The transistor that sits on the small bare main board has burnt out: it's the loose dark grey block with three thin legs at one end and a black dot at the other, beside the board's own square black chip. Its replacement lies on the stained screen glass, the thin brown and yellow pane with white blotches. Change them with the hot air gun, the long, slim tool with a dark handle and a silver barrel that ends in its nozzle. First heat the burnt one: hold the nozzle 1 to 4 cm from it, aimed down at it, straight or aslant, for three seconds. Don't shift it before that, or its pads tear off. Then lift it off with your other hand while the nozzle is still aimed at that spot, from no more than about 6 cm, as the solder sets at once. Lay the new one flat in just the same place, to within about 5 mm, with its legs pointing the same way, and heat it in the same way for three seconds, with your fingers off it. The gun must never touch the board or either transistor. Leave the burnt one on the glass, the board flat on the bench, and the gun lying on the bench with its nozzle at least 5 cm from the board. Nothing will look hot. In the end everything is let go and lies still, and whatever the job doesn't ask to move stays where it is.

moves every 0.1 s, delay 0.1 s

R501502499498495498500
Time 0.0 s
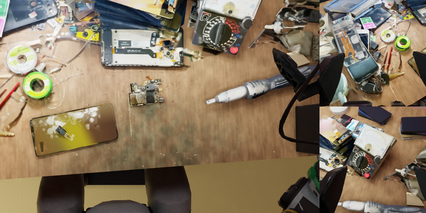C581 R571630285466559573593507537082e575625222 L436630254531556577593500463082e436630191

R502505497496490495500
R504509495492481491491
R504511493490475489491
R505514492488471487490e517469496
R504516491488469487495e515468500
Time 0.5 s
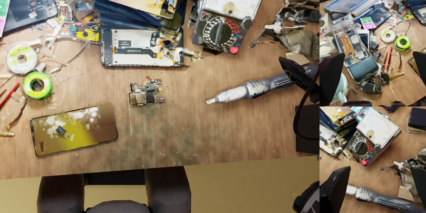C581 R574633283460571559583500556072e578620221 L436630254531556577593500463082e436630191

R504516491489469487493
R504518492490469487495
R506518492491469485494
R508520491491469484500
R508522490492470483500
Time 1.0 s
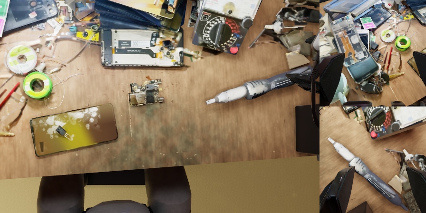C581 R577641279460588526548496588062e582609224 L436630254531556577593500463082e436630191

R509523490493470483500
R510525490495470482500
R512525491497470481500
R511525493498471482500
R510523495500471482500e499496504
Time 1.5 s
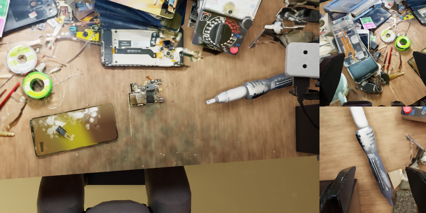C581 R580652274479598502502499600061e581606228 L436630254531556577593500463082e436630191

R508518497500476486500e500493503
R506514497500481489500
R502508500500490494500
R502501501501496497500
R501498503
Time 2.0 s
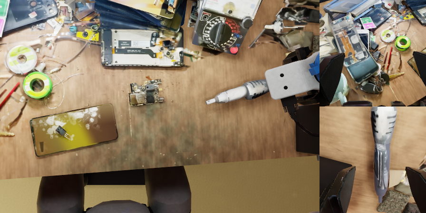C581 R583660272498600496473503596061e580606229 L436630254531556577593500463082e436630191

R500497504
R501497503
R500496504
R500496504
R500497503
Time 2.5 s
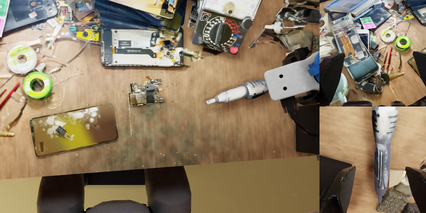C581 R583660272498600496472503596061e580606229 L436630254531556577593500463082e436630191

R500498501
hold
hold
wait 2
R500510500500500500495
R500519500500500500495
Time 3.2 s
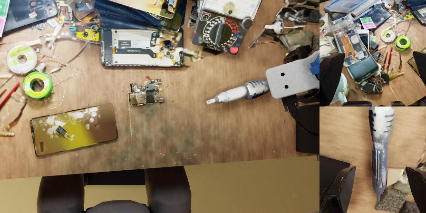C581 R583659273497600498472501596060e580606230 L436630254531556577593500463082e436630191

R501528500499500499495
R502533499
R503529499
R503523499
R502518499
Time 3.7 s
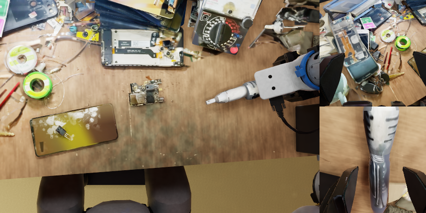C581 R583670274497600498473501596054e578611232 L436630254531556577593500463082e436630191

R501516499
R501510499
R501505499
R500502499499499500460
R499502499499499500460
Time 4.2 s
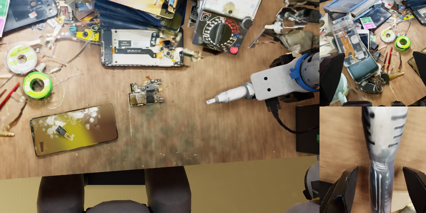C581 R583675273497600498473501596047e577613233 L436630254531556577593500463082e436630191

R499502499499499500460
R498502500500499500474
R498502499500499500474
R499502499500499500474
R499502499
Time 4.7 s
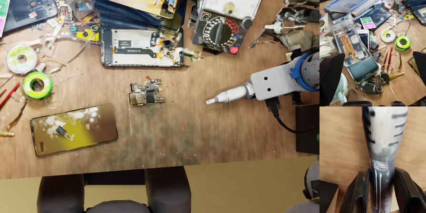C581 R583675274497600498472501596027e576613233 L436630254531556577593500463082e436630191

R500502499
R500502499
R500502499
R500502499
R499502499
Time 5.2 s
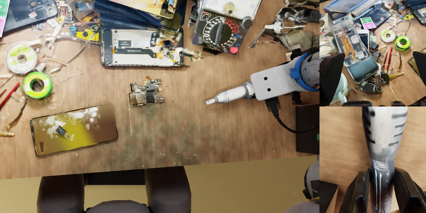C581 R583675274497600498472501596026e577612233 L436630254531556577593500463082e436630192

R499502499
hold
R497494500502499499490 L512503502499504501492
R496486500505498499490 L524506505497509502492
R491474503510495499490 L544511508495516504481
R489463508515494498490 L557514510493521505485
R483460512520492498490 L567518510491524506479e480482526
R478461514523491498490 L570522509490525506486
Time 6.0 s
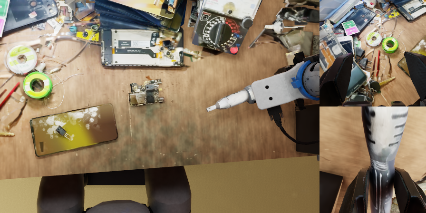C581 R582668272500600508466493594027e581608225 L450634258540562568585503447058e434629199

R477467516526490498490 L575526505489527505483
R478471517527489497490 L572528505489526506489
R479475517528488496490 L569534502487526509488
R481475517528489495490 L566537500486525510493
R481474517528489495490 L565539501488524510495
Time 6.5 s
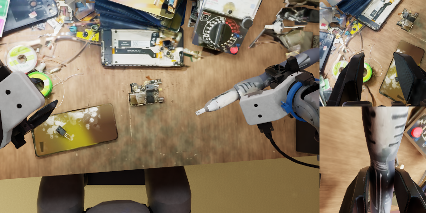C581 R573658275499591540452464580027e585600215 L481642265555571543558505419033e432625224

R482473517529489495490 L562540503490524511500
R482473517529489494490 L557538508494522512500
R482474516529489494490 L554536511496521512500
R482473516529489494490 L544530510498517509500
R482474514528489494490 L533524510499513507500
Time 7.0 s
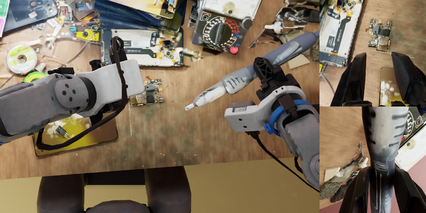C581 R565651280495570571439442554026e585599210 L509656267555583512525498403030e448623246

R482475513527488494490 L517513508500507504500
R481477511527488494490 L508503507502503502500
R482478509527489494490e497523491 L503497505
R482478508527489494490 L504493504503501499500e500492504
R485478507525490493490 L504493505503500499500e499491504
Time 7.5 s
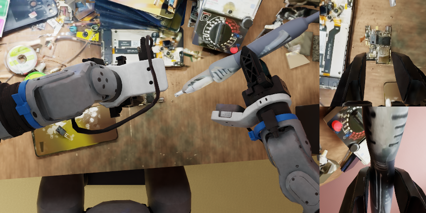C581 R556643284484540590430431519026e584606207 L514663269551586506517497401030e455621251

R486479507523491494490 L504493503
R487482506519492495490 L503496502
R490484504516494496490 L501496502
R494489502510496497490 L501496502
R497491501507498499490 L501498501
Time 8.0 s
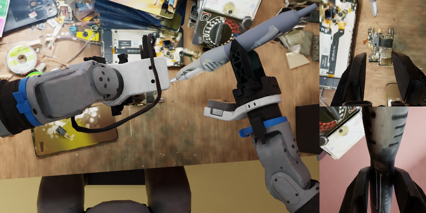C581 R551639286475518595425434493026e583613206 L515662269551586507517498401030e455620251

R499492501504500500490
R500492501504500500490
R500492501503500500490
R500492501503500500490
R500493501
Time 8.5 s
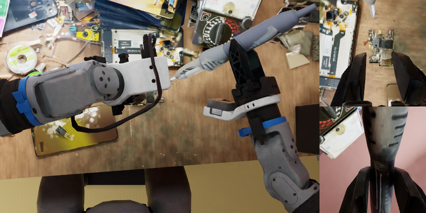C581 R551638286474515595425435490026e582614206 L515661270552585508517499401030e455619252

R500494500
R500497500
hold
hold
hold
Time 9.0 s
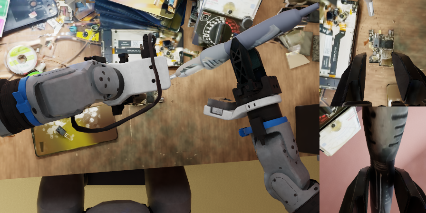C581 R551636286474513596425435489026e582614206 L515661270552585508517499401030e455619252

R496505499
R492510498
R489514497498499500490
R490516496
R493511497
R496508498
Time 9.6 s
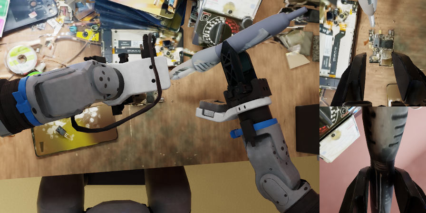C581 R547640286473514595425435488026e581617206 L515661270552585508517499401030e455619252

R499504499
R499503500
R499502500
R499502500
R499502499
hold
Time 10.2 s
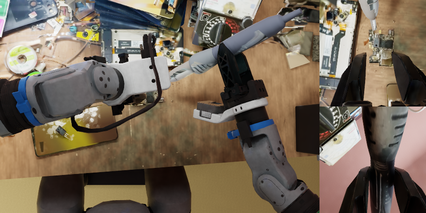C581 R547641285473514595425435489026e581618206 L515661270552585508517499401030e455619252

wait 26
R503497502 L505508501500503500500
R506493503 L509515502500505500500
R509490504 L511521503501506500500
R509489504 L511522502501505500500
R506493503 L508519502501503500500
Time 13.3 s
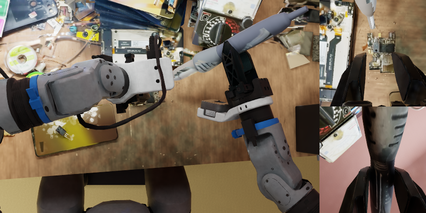C581 R549639286474515595425435489026e582616206 L518666270552585505512498401030e457620252

R503496502 L505517501
L503515500
L503513499
L502509498
L501505498
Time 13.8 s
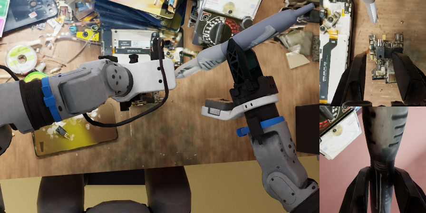C581 R550638286474515595425435489026e582615206 L520672271552585505511499401030e459622251

L501502498
L501502498
L501502498
L501502498
hold
hold
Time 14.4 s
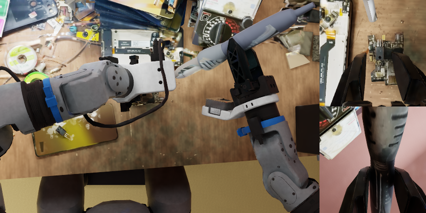C581 R550638286473515595425435489026e582614206 L520673271552585505510499401030e460623251

hold
hold
L500501499500500500488
L500502498500500500488
L501502498500500500493
L501502499
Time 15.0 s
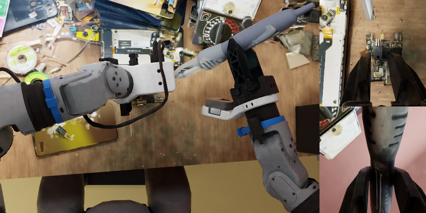C581 R550638286473515595425435489026e582614206 L520674270552585504510499401019e460623251

L501502500
L500503500
L499503501
L500503500
L500503500
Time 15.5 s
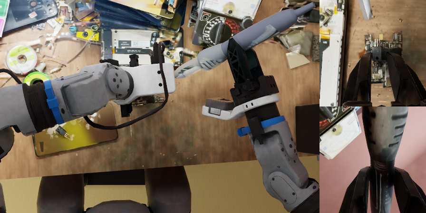C581 R550638287473515595425435489026e582614206 L520675270552585504510499401018e460624251

L499504500
L500500500
L500500500500500500500
hold
hold
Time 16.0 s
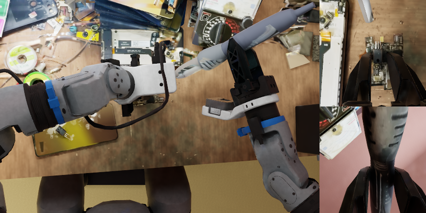C581 R550638287473515595425435489026e582614206 L521675270553585505510499400018e460624251

L500499500
L500498499
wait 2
L500498500500500500482
L500498501500500500482
L500499501500500500493
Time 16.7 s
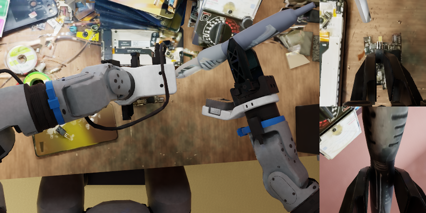C581 R550638287473515595425435489026e582614206 L521675270552585504509499400009e460624251

L500499501500500499492
L501499501500500499492
hold
hold
hold
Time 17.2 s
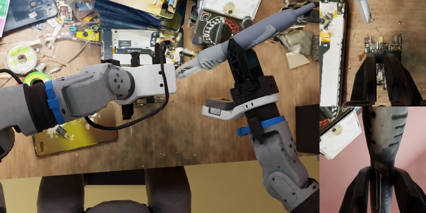C581 R550638287473515595425435489026e582614206 L521674270553585504509499400009e459623251

hold
L498489500
L496480500
L488473493500506500492
L480472487500512500492
L470482478499522500493
L467492470498530500492
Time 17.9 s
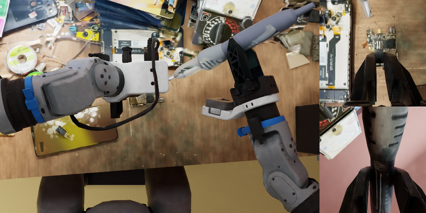C581 R550638287473515595425435489026e582614206 L515665269553585501502500400009e453618251

L463501467499535500493
L462504467500537500492
L462507468500536500493
L463509470500535500492
R504494502 L473518478500525500492e489509487
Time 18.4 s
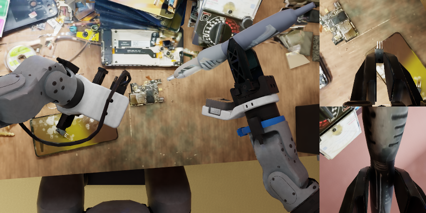C581 R550638287473515595425435489026e582614206 L498664256548584475455499411009e441611246

R509488504 L481527486500516500493e496516491
R513483505 L490525494500507500492
R513482505 L496517500501503500492
R514482505 L497512498
R514482506 L498507498
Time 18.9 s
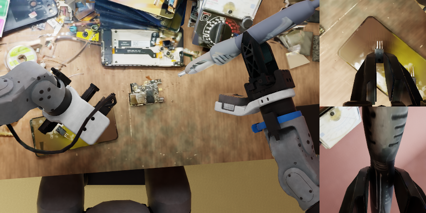C581 R554632288473515595424436489026e584608207 L493672252543584466439499421009e439614243

R514481506 L498504498
R516481507 L498504497
R517481507 L498503497
R517481507 L498503497
R517481507 L498503498
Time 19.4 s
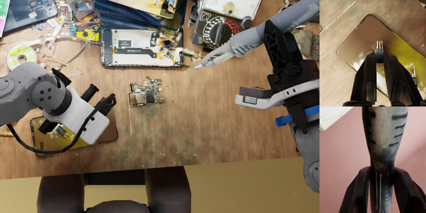C581 R560625291472515595424436488026e585599207 L492673252543584466439499421009e439615243

R517480507 L499502499
R518479508
R518479508
R513484506
R509491504
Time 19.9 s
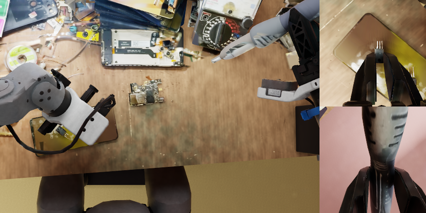C581 R565618293472516595425435489026e585592208 L492673251542584466439499421009e439615243

R505495502
R505497502
R505497502
R505497502
R503498501
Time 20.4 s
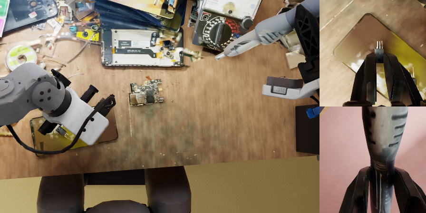C581 R566616293472515595425435488026e585591208 L492673251542584466439499421009e439615243

R502499501
hold
hold
hold
hold
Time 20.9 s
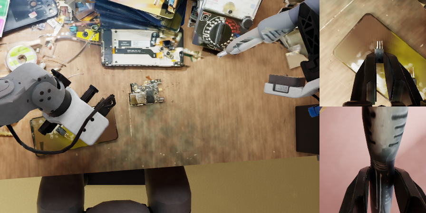C581 R567616294473514595425435489026e585591208 L492674251542584466439498421009e439615243

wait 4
L500500500501500500518
L500500500500500500518
L500500500500501500513
hold
hold
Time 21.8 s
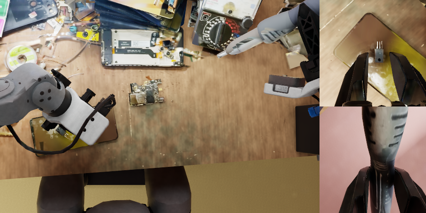C581 R567616294473515595425435489026e585591208 L492674251542584466439499421025e439615243

hold
hold
L498489500
L497478500501500501500
L482472498506500506500
L469472497509500510500
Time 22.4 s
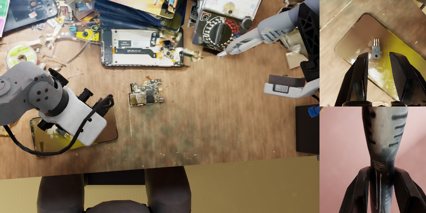C581 R567616294473515595425435489026e585591208 L490670252540586467438499421025e437612242

L464483495510500512500
L469492496510501511500
L482498497506501507500
L492499499503501503500
hold
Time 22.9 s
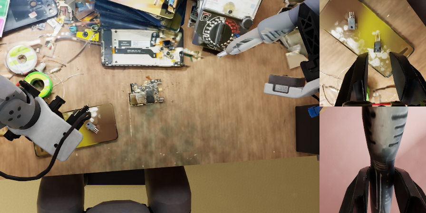C581 R567616294473515595425435489026e585591208 L478664250527594478439499421025e430604236

hold
hold
hold
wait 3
L500510499500502500500
L501520499500504500500
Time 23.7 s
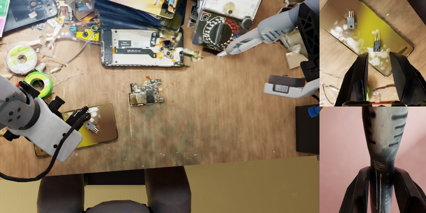C581 R567616294473515595425435489026e585591208 L478664250527594478438499422025e431604236

L501525499500504500500
L500524500500503500500
L499519500
L500515500
L500508500
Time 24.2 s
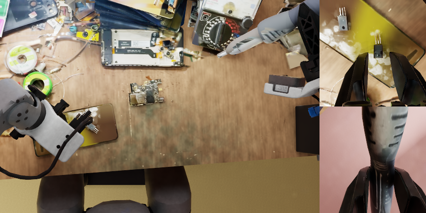C581 R567616294473515595425435489026e585591208 L478673250526594477435500424025e432608238

L500504499
L500502499
L500502499
L500502498499500500475
L501502498499500500475
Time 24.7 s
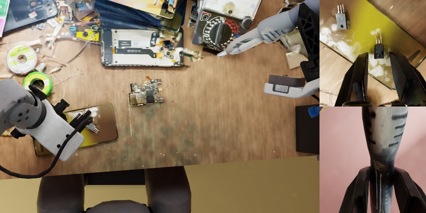C581 R567616294473515595425435489026e585591208 L478674250526594477434500425019e432609238

L501501499499500500488
L501501499500500500491
L500501499500500500491
L500501499500500500491
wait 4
L502489500500499500491
L504477501500498500491
L524474510500488500491
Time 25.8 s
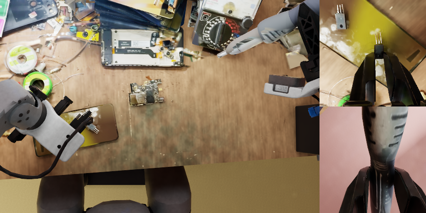C581 R567616294473515595425435489026e585591208 L478673250525594477435499424010e434609239

L542478519499477499491
L555486525499468500491
L556491530499464501491
L557495532500462501491
L554498536500460502491e561527517
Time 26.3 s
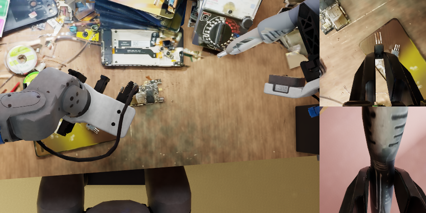C581 R567616294473515595425435489026e585591208 L500667258533594486464499407010e446613249

L549501534500463502491e560525508
L543504533501466502491
L522512527502477502491
L507520517502487501491
L499514511502495500491
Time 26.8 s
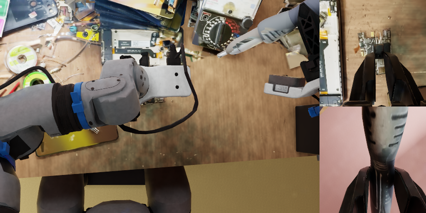C581 R567616294473515595425435489026e585591208 L519671268533594499507497400010e469623252

L503503506
L503497504
L503496503
L503497502
L503497502
L502497502
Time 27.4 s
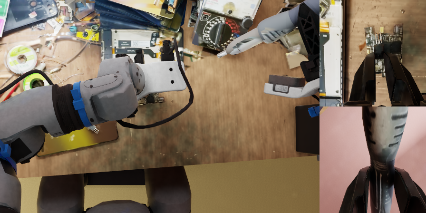C581 R567616294473515595425435489026e585591208 L518674270533594501511497401010e469625251

L502497502
L502498501
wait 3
L501500500
L502501500
L501503500
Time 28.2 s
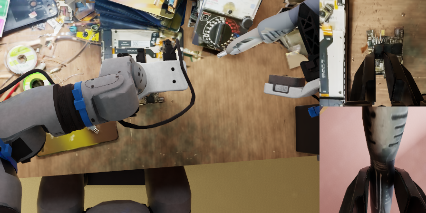C581 R567616294473515595425435489026e585591208 L519673270533594502510499400010e469625251

L500506500
L499505500
L499504499
L499503499
L499503499
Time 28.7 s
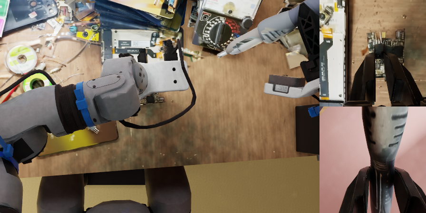C581 R567616294473515595425435489026e585591208 L520674271534594502510499400010e470625251

L499503499
L499502499
hold
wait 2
L499501500500499500514
L500501500500499500514
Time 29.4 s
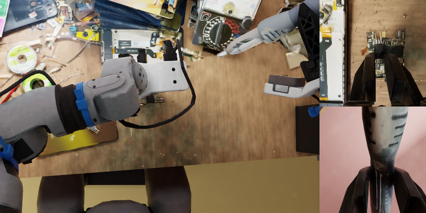C581 R567616294473515595425435489026e585591208 L519674271533594502510499400011e470625251

L500500500500500500511
hold
hold
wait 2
L498489500
L497478500500500498500
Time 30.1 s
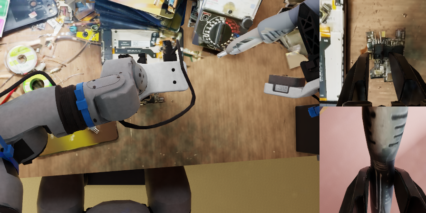C581 R567616294473515595425435489026e585591208 L519674270533594502510499401023e468625251

R493508497 L486464497500500489500
R486517494 L476457495500500481500
R480525492 L476458492501501479500
R478530490 L484460490501503480500
R477531489 L494475493500503487500
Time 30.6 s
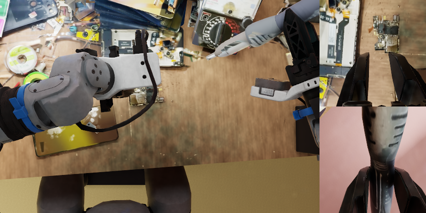C581 R563621292474513596426434489026e585596208 L510660271549587506512500401023e455623249

R476531488 L499487496500502493500
R476530489 L503496497499501497500
R475529489 L501499497
R475528489 L500501497
R475527489 L500501497
